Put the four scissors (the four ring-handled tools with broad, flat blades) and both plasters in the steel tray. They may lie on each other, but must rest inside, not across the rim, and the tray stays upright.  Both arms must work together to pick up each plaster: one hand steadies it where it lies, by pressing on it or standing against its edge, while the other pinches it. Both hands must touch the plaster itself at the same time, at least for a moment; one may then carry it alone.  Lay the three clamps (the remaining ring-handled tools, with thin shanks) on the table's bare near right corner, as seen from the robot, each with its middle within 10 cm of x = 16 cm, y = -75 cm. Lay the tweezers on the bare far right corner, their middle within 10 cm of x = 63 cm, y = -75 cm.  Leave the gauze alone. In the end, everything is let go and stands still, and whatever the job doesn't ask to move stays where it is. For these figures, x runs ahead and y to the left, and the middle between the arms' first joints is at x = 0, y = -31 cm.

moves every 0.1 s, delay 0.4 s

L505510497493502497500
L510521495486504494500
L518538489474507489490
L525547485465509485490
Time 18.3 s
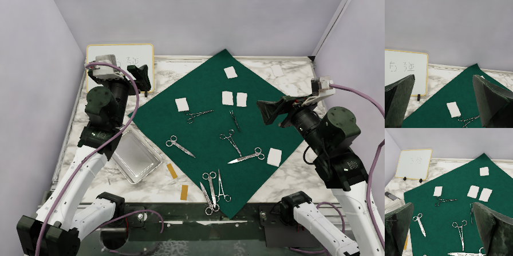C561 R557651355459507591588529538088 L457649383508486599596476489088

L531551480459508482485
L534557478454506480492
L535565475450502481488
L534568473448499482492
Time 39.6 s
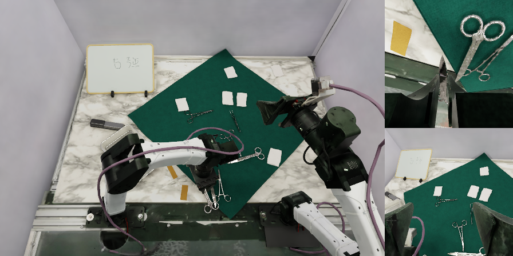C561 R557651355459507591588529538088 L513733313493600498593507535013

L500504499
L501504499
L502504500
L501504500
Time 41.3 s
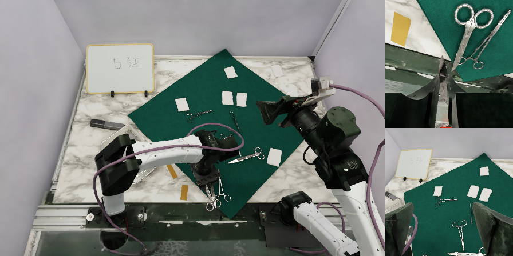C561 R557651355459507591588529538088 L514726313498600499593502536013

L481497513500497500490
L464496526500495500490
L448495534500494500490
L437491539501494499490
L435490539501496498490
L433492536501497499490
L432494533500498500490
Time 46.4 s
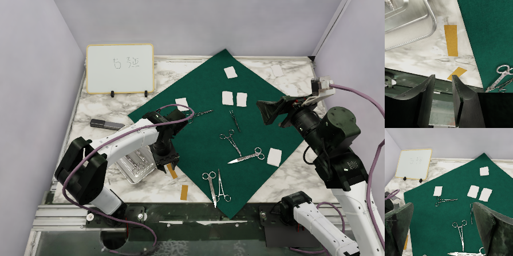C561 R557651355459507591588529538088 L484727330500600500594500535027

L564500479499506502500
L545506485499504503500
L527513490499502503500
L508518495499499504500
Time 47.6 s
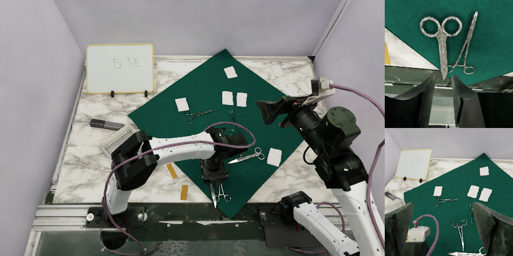C561 R557651355459507591588529538088 L522730317500600499599500515027

L499505499
hold
hold
hold
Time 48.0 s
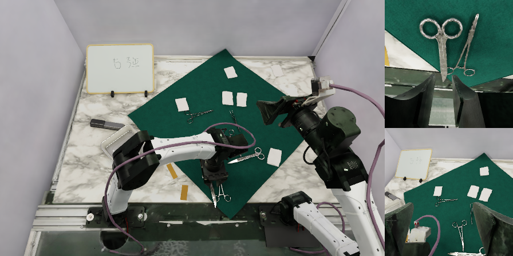C561 R557651355459507591588529538088 L522732317499600499599501515027

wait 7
L499502500
L498506500
L498509500
L497511500
L497512500
L497513500
L497515500
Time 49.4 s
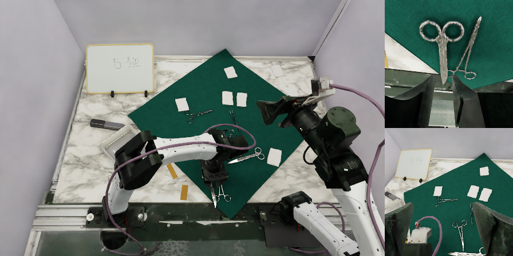C561 R557651355459507591588529538088 L522734317498600498599503516027

L497516500
L497517500
L496518500
L496518500
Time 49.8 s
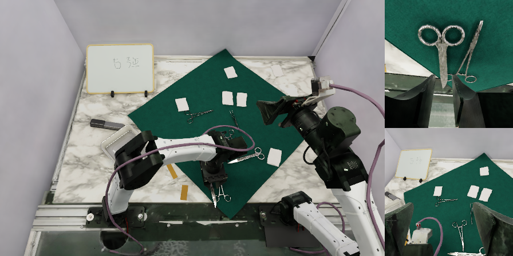C561 R557651355459507591588529538088 L522736317498600499599502516027

L497517500
L497513500
L497509500
L496507500
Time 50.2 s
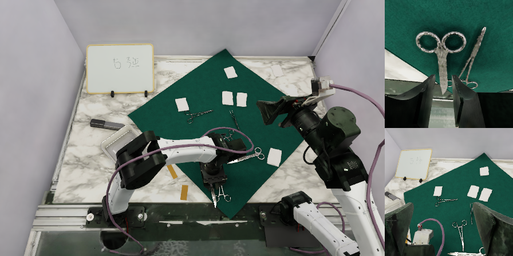C561 R557651355459507591588529538088 L522739317498600499599502516027

L495506499
L495506499
L494506499
L495505499
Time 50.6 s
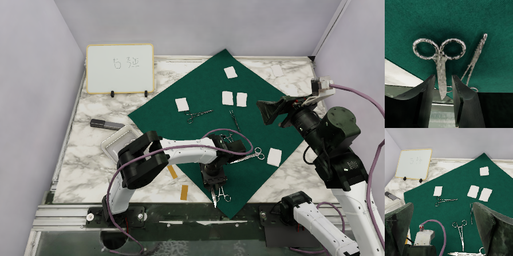C561 R557651355459507591588529538088 L522741317499600499599501516027

L495505499
L495505499500499501472
L495504499500499501472
L493504499500499502483
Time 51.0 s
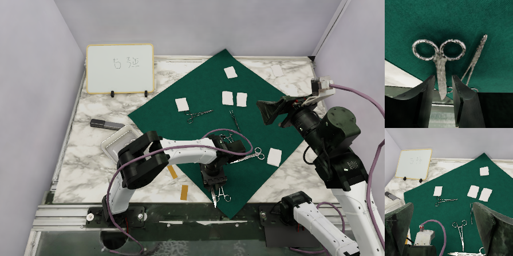C561 R557651355459507591588529538088 L522742317499600499599501516027

L492504499500500503490
L492504499500500504490
L492504499500500504490
L495498500500499504490
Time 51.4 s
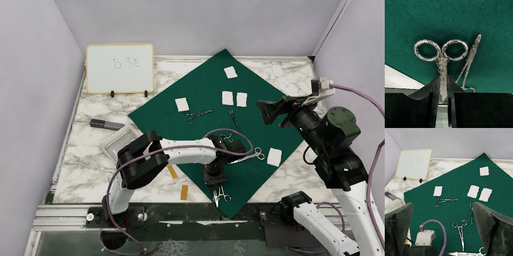C561 R557651355459507591588529538088 L523742317502600499599498516012

L497492501500499504490
L496479500500499504490
L496467501500500504490
L499453501
L503442502
L502451501
L501461500
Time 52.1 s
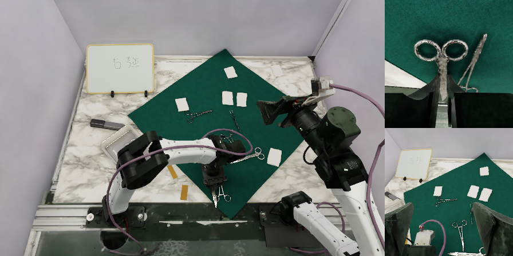C561 R557651355459507591588529538088 L522742317500600499599501516012

L500471500501500497490
L502474501501500496490
L505475502502500495490
L507475503502499494490
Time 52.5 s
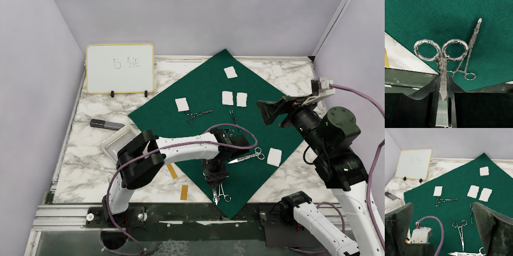C561 R557651355459507591588529538088 L521733317495600498599505516012

L507477503502499494490
L506483502502499495490
L502493501
hold
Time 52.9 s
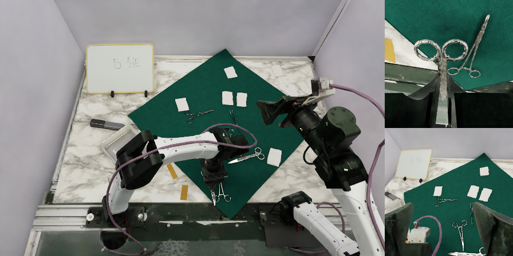C561 R557651355459507591588529538088 L520731317493600497598507516012

L500504500
L500504500
L500504500
L500504500
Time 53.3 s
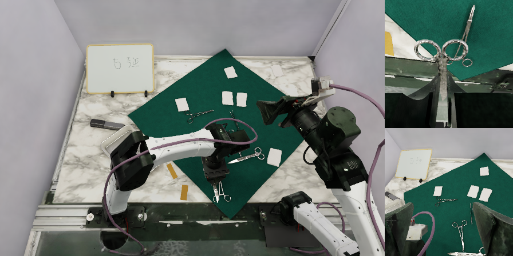C561 R557651355459507591588529538088 L522725317499600500599501516012

L500504500
L500504500
L500504500
L500504500
L500504500
L489503504499498501490
L478502509499496501490
L458502517499492501490
L442496525500489499490
L434488530502488496490
L433485532503488495490
L434489530503489496490
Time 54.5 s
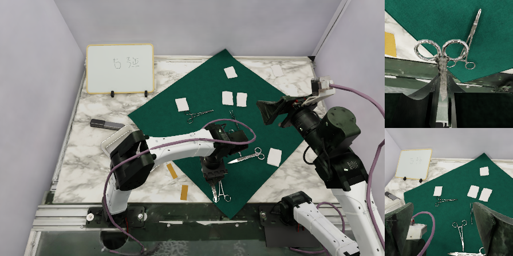C561 R557651355459507591588529538088 L520726318498600499598503518012

L432494529502490497490
L431497528501491498490
L430497528501492498490
L431496527501492498490
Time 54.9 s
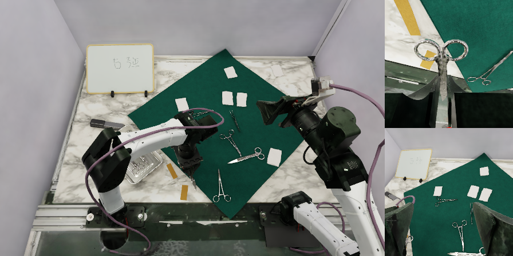C561 R557651355459507591588529538088 L498725328497600498593504536012

L431496525501493499490
L431497524501494499490
L430497522501494499490
L434501521501494499490
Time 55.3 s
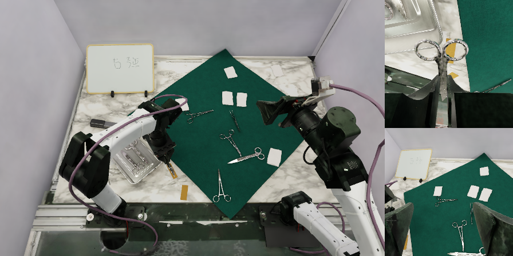C561 R557651355459507591588529538088 L475724340498600498585503553012

L440504521501495499490
L460517518
L477529515502503499490
L492533511503505499490
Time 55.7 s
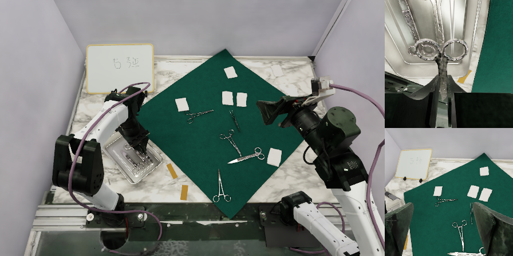C561 R557651355459507591588529538088 L453724349499600498575503566012

L498536505502505499490
L500532503502504499490
L500527503502503499490
L500517504503503499490
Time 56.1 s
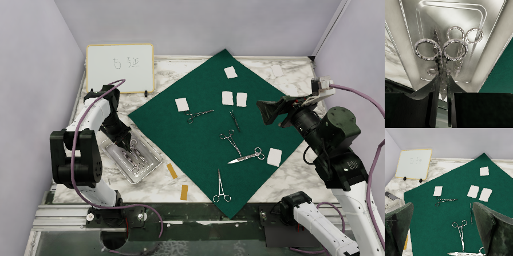C561 R557651355459507591588529538088 L439729353499600496570503571012

L500510504502503499490
L500506502501502499514
L501505499500502499510
L501505499500502499509
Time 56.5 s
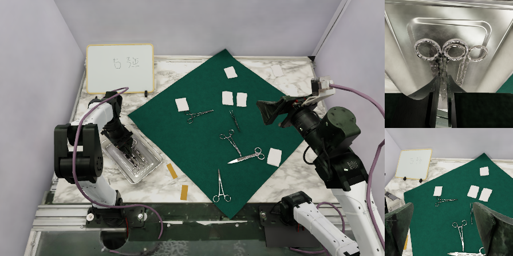C561 R557651355459507591588529538088 L439738353499600496572504569012

L501504498
L500504498
L500503497
L500502498
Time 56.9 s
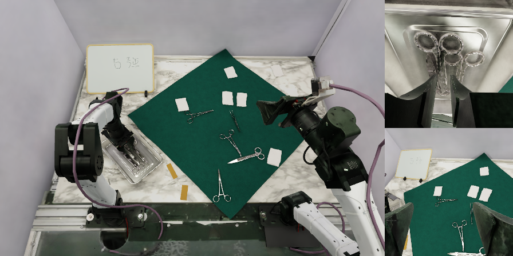C561 R557651355459507591588529538088 L439739354499600497572503569022

hold
hold
hold
hold
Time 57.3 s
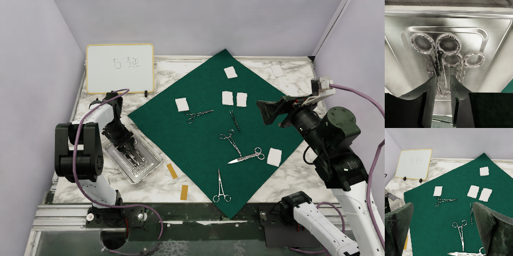C561 R557651355459507591588529538088 L439739354499600498573502568022

R498511501494499497500 L500476500
R496523503488499493500 L500452500
R491544505478497487489 L500438503
R488560506470496482489 L500430506
R488574505463495477483 L500444501
R490582504460495473490 L500460495
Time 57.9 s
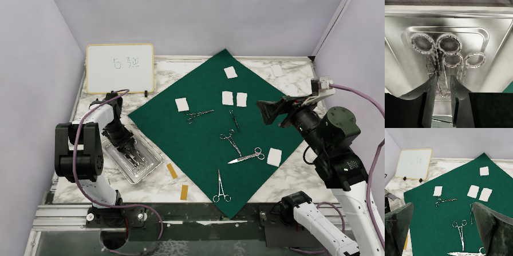C561 R557652355459508591588529537088 L439739354500600497574503568022

R492583501460494471485 L500475492
R494582498460492470491 L500482494
R496579496461491470486 L500485498
R497573496462490471491 L500486501
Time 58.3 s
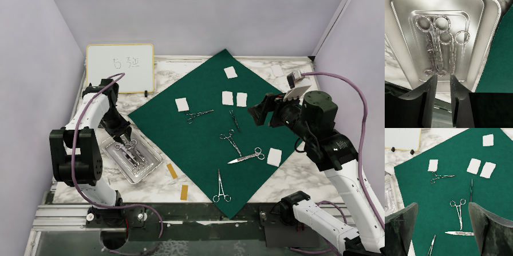C561 R551668359457539581590527534072 L439724357499600500574501568022

R496573495462488471485 L500486503503500501500
R497573494462487471491 L500486503503500501500
R498567492465487473486 L500488503503500501500
R500561491468487475492 L501491501
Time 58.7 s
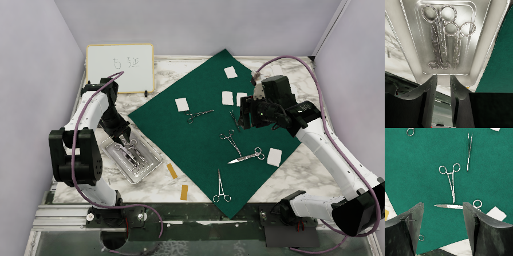C561 R546694362468579552593516533056 L439722355500600496574503568022

R504545489476490481494 L501495500
R508530488483492486500 L501498500
R510518487490495490500
R510511489494497493500
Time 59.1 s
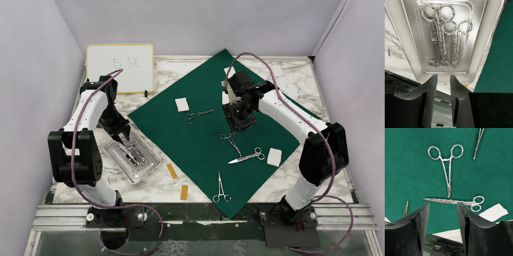C561 R542716365484597520592507538042 L439719356500600497574502568022

R508506491496498495500
R507505491496498495500
R507504491496498495500
R507504490496498495500
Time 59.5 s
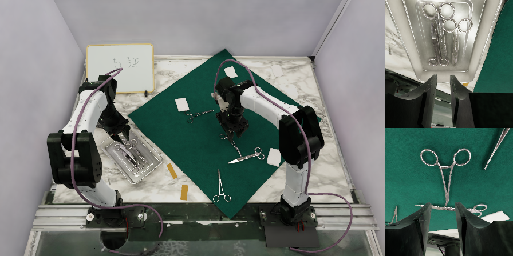C561 R541731364497600500590503544036 L439718355500600498574502568022

R507504490496498496500
R507504490496498496500
R507504491496498496500
R506503491496499496500
R506502492497499497500
R504501493498500498500
R503500496
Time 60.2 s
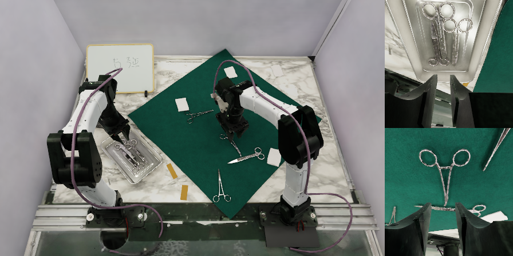C561 R542731364498600500589502545036 L439718355500600498573502568022

R501498499
R499497501
R499497501
R499497501
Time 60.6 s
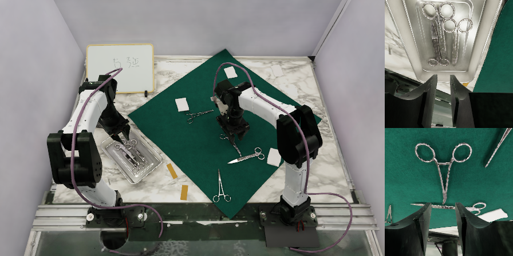C561 R543733362501600496589500546036 L439718355500600498573502568022

R499497501
R499497501
R499497501
R499497501
R499498501
R499498501
R498501505
R496505509501502501500
R496507509
R496510509
R496514509
R496517509
R497521507
R499524505
R500526503
R499526504
